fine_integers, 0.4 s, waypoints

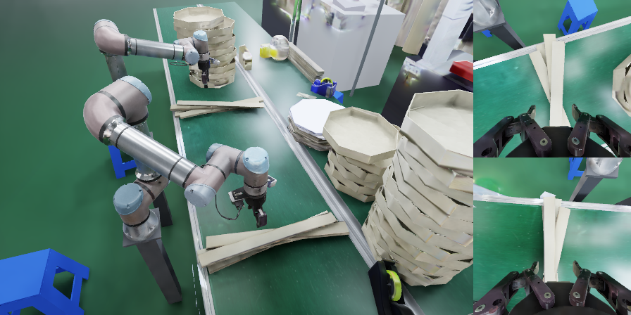R 458 -528 209, 4 0 -100, -6 100 0, 79. L 478 501 212, 5 0 -100, 30 95 1, 79. Camera 246 -1043 1047, 19 69 -69, 96 -27 -1
45761,-52848,20940,-875,30963,-11,7860,47796,50149,21180,4777,30585,82,7915

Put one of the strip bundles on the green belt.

46644,-54404,18726,-1025,31404,74,7913,48884,51533,18991,5365,30991,-65,7913
